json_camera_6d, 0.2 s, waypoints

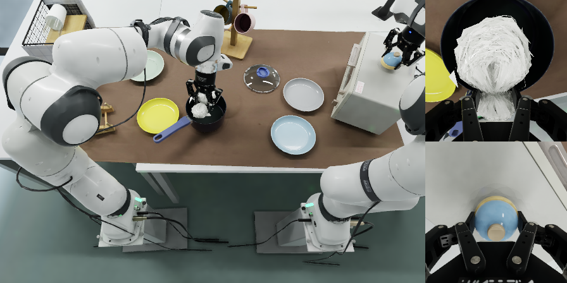R 673 -302 927, 2 44 90, -39 -82 41, 65. L -40 -142 965, -11 68 72, 92 34 -18, 49. Camera 930, -1 -44 -90
{"right": {"position": [0.673, -0.302, 0.927], "rotation": [-0.919, 0.360, -0.161, -0.394, -0.822, 0.412], "gripper": 0.065}, "left": {"position": [-0.040, -0.142, 0.965], "rotation": [0.371, -0.647, 0.666, 0.922, 0.343, -0.179], "gripper": 0.049}}

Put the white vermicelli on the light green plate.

{"right": {"position": [0.673, -0.294, 0.937], "rotation": [-0.917, 0.363, -0.163, -0.397, -0.820, 0.413], "gripper": 0.024}, "left": {"position": [-0.037, -0.146, 0.961], "rotation": [0.354, -0.638, 0.684, 0.929, 0.327, -0.175], "gripper": 0.011}}
